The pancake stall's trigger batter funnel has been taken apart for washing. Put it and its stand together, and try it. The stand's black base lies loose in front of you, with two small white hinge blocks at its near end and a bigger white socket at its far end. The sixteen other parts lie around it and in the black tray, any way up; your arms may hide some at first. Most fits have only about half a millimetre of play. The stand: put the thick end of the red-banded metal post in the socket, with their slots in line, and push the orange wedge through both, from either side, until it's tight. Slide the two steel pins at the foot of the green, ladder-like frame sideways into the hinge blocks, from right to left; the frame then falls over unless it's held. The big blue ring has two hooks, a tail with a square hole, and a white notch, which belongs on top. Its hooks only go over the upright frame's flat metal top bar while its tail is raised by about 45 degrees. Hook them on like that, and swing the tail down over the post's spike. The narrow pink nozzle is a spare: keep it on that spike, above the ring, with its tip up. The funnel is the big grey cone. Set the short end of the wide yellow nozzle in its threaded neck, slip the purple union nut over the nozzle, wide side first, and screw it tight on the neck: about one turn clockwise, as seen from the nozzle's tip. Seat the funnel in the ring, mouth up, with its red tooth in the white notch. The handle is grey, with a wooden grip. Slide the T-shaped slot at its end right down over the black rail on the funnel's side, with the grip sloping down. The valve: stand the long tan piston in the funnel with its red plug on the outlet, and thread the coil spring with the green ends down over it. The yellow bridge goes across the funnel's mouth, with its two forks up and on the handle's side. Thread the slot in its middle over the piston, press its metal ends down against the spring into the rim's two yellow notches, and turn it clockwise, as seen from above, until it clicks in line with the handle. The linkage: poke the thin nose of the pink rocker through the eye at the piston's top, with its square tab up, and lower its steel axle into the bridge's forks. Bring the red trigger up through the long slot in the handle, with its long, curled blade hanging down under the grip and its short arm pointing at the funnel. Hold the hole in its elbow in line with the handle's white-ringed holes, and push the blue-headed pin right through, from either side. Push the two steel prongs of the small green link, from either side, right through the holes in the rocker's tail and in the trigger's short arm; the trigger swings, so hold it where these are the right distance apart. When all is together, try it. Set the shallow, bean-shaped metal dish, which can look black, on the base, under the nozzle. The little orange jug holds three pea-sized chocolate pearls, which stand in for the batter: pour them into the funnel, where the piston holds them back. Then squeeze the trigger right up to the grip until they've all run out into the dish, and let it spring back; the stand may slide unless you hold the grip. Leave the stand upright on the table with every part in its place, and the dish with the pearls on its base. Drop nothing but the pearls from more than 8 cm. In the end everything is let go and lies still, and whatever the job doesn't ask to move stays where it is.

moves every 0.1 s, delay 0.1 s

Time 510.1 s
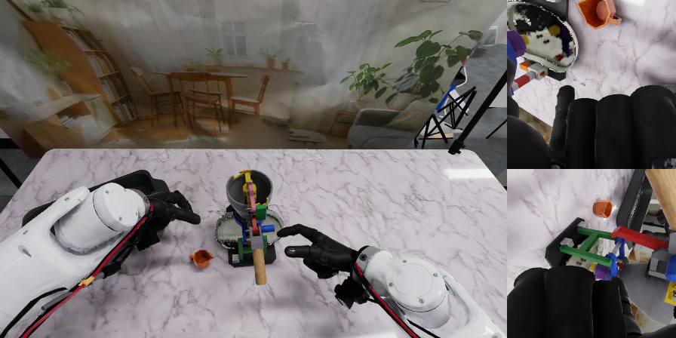C548 R519639312400502492505432427085e594609212 L463640335585553502458565564051e392599245

hold
hold
hold
hold
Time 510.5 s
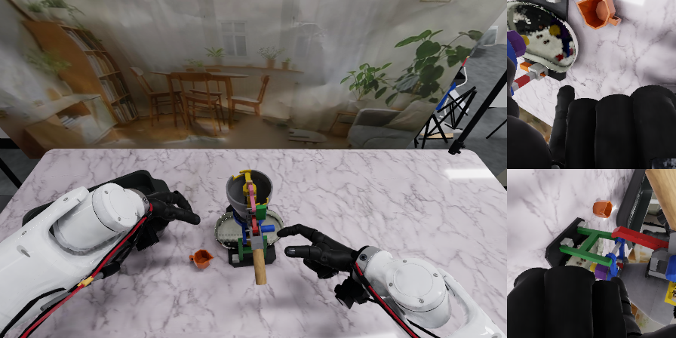C548 R519639312400502492505432427085e594609212 L463640335585553502459565564051e392599244

hold
hold
hold
hold
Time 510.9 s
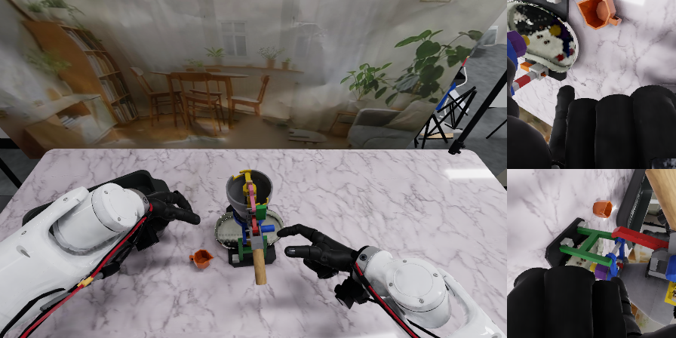C548 R519639312400502492505432427085e594609212 L464640335585553502459565564051e392599244

hold
hold
hold
hold
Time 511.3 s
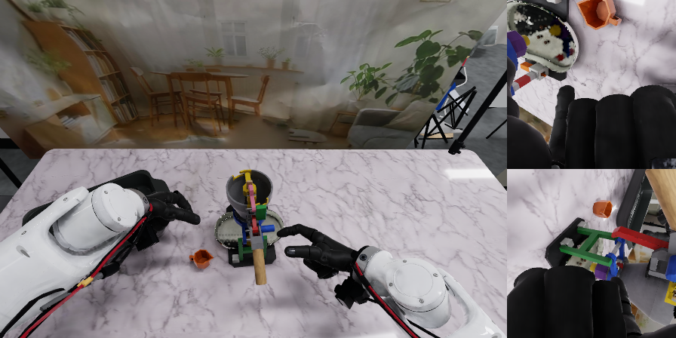C548 R519639312400502492505432427085e594609212 L464640335585553502459565564051e392599244

done
